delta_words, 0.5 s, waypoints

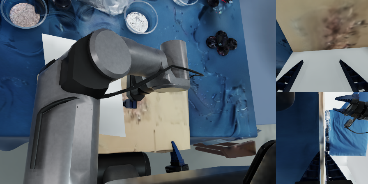R 407 820 -45, -19 11 98, -1 -99 11, 10. L 182 754 157, -23 97 0, 0 0 -100, 101. Camera 834, 30 94 18, 95 -31 0

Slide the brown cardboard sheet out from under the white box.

R right 37 down 2 near 3 cw 4 tipright 1 close 10 L left 1 tipaway 0
